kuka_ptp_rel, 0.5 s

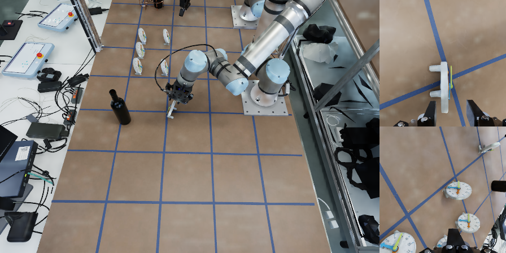R joints 93 -89 126 -154 -52 -142, 487 -41 228, 30 64 -70, 30 64 71, 0. L joints -54 -93 -126 -40 76 -41, 501 495 129, 29 -8 -95, 92 -25 31, 40. Camera 449 1126 1008, -3 -48 -88, -100 -2 4

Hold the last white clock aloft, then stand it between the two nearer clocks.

R: GRIP(0.1)
L: PTP_REL {A1 -0.32, A2 -0.38, A3 0.08, A4 0.24, A5 0.34, A6 -0.33}
